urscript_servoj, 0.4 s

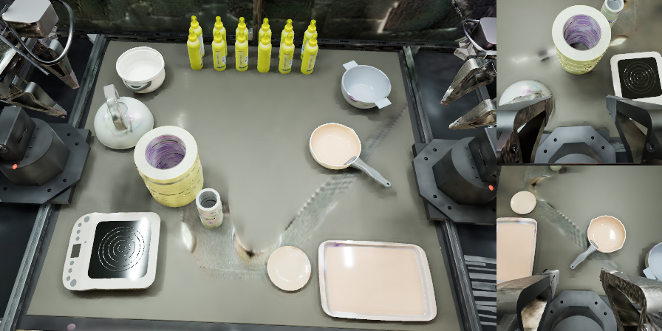R joints 2 -62 40 -2 82 1, -3 -323 267, -2 51 -86, 100 4 0, 43. L joints 1 -59 40 -4 80 5, -3 307 264, -8 -51 -85, -100 4 7, 54. Camera -368 2 730, 48 0 -88, 4 -100 2
servoj([0.0412, -1.0773, 0.6937, -0.0273, 1.4344, 0.0248]) # right
rq_move(58) # right
servoj([0.0248, -1.0315, 0.6985, -0.0633, 1.3881, 0.0926]) # left
rq_move(7) # left

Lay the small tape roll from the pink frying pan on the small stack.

rq_move(54) # right
servoj([0.1376, -1.0974, 0.7079, -0.0924, 1.4303, 0.1201]) # left
rq_move(0) # left
